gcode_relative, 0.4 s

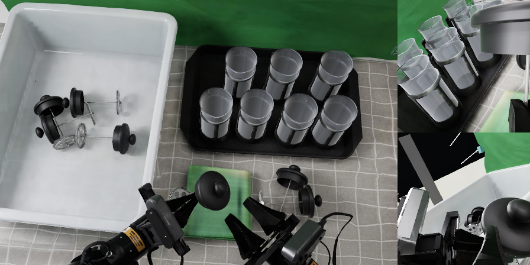R 223 -38 237, 66 75 7, 71 -58 -40, 48. L 262 53 170, 69 -67 -26, -71 -57 -41, 4. Camera 14 21 1014, 42 3 -91, 8 -100 0

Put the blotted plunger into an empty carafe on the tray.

T1 G91 G1 X0.0 Y0.0 Z0.0 A0.0 B0.0 C0.0 S46.9
T2 G91 G1 X-0.2 Y-0.6 Z0.8 A0.1 B0.0 C-0.1 S0.0
